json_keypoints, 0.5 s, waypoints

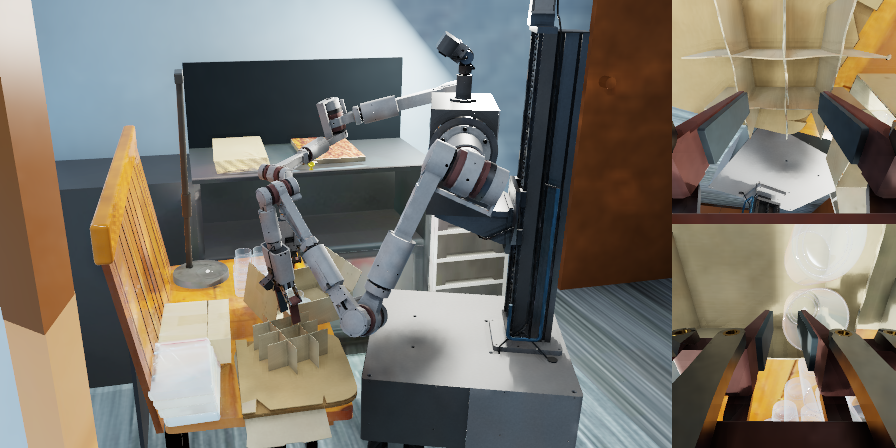R 484 9 67, 2 2 -100, 80 60 3, 23. L 402 337 126, -14 -10 -98, 61 -80 -1, 62. Camera 80 1769 897, 13 -93 -34, -99 -14 0
{"right": {"points": [481.9, 6.6, 187.3, 467.2, -4.1, 66.7, 501.1, 21.6, 67.8]}, "left": {"points": [419.6, 349.1, 243.7, 427.1, 304.4, 125.3, 377.5, 369.3, 125.8]}}

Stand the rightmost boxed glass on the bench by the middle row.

{"right": {"points": [481.1, 6.5, 184.0, 475.1, 2.4, 63.8, 491.0, 14.5, 64.2]}, "left": {"points": [419.3, 349.4, 241.8, 426.4, 304.9, 123.3, 377.0, 370.1, 124.1]}}
